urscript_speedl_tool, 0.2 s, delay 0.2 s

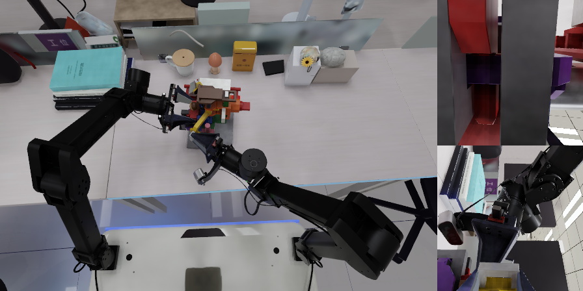R -58 584 269, -85 -1 53, 2 -100 1, 30. L -69 607 370, 97 25 -6, 6 1 100, 62. Camera 793, 1 92 39, 100 -1 0

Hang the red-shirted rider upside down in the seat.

speedl(in_tool([0.000, 0.000, 0.000, 0.00, 0.00, 0.00]), a=5) # right
rq_move(255) # right
speedl(in_tool([-0.008, -0.003, -0.005, 0.00, -0.03, 0.00]), a=5) # left
rq_move(180) # left
